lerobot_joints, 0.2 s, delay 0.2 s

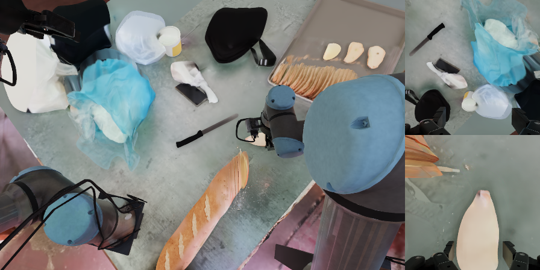R joints 108 -55 124 -159 -90 88, 423 -86 14, 0 0 -100, 94 34 0, 69. L joints 73 -126 113 -102 -82 -16, 369 424 539, 45 1 -89, -2 100 0, 88. Camera 60 -13 892, 35 19 -92, 22 -97 -11
{"right_j1.pos": 107.6, "right_j2.pos": -54.9, "right_j3.pos": 123.5, "right_j4.pos": -158.7, "right_j5.pos": -90.2, "right_j6.pos": 87.7, "right_grip.pos": 79, "left_j1.pos": 73.2, "left_j2.pos": -126.4, "left_j3.pos": 112.7, "left_j4.pos": -102.1, "left_j5.pos": -82.1, "left_j6.pos": -16.1, "left_grip.pos": 100}

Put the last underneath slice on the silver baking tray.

{"right_j1.pos": 107.6, "right_j2.pos": -54.5, "right_j3.pos": 123.4, "right_j4.pos": -158.9, "right_j5.pos": -90.2, "right_j6.pos": 87.6, "right_grip.pos": 80, "left_j1.pos": 73.2, "left_j2.pos": -126.4, "left_j3.pos": 112.7, "left_j4.pos": -102.1, "left_j5.pos": -82.1, "left_j6.pos": -16.1, "left_grip.pos": 100}
